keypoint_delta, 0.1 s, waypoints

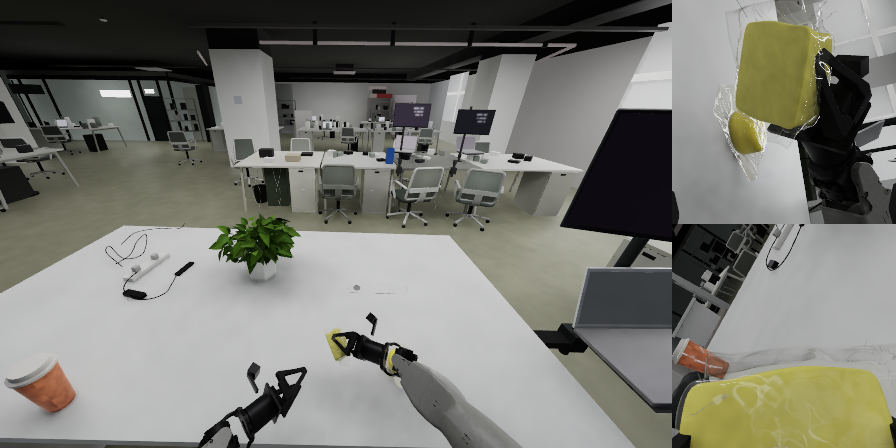R 15 674 512, -89 9 45, 32 82 47, 67. L -92 669 380, 71 9 70, 25 -96 -14, 90. Base. Camera 821, 0 45 89, 100 -1 0

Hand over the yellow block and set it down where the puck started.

R523503492533502553494445500 L530526504485468493524464497 B500500500
